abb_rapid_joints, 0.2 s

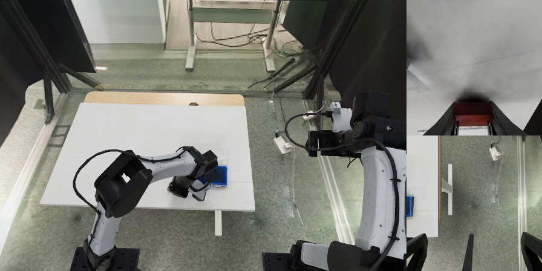R joints -12 77 97 -84 -6 -11, 274 -349 305, 45 1 -90, 1 -100 -1, 98. L joints -48 119 80 -63 -17 55, 255 101 16, 9 35 -93, -97 26 1, 31. Camera -109 -2 903, 57 1 -82, 3 -100 1
T_ROB_R: MoveAbsJ [-12.0,77.3,97.1,-84.1,-5.9,-10.9], vmax, fine, tool0;
T_ROB_R: g_MoveTo 98.2;
T_ROB_L: MoveAbsJ [-48.1,119.3,79.6,-62.9,-17.5,55.0], vmax, fine, tool0;
T_ROB_L: g_MoveTo 31.3;

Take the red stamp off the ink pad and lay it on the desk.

T_ROB_L: g_MoveTo 50.4;
